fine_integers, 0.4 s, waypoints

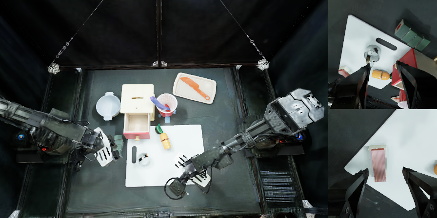R -152 -108 67, -1 4 -100, 69 73 2, 59. L -79 178 142, -8 -29 -95, 86 46 -21, 46. Camera -239 9 919, 40 -3 -91, -3 -100 1
-15177,-10837,6682,-11558,-28968,-451,5906,-7914,17796,14240,15313,26141,-4502,4578

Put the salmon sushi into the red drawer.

-15341,-11453,4583,-11693,-29050,-269,5952,-7913,17796,14240,15304,26163,-4502,4488
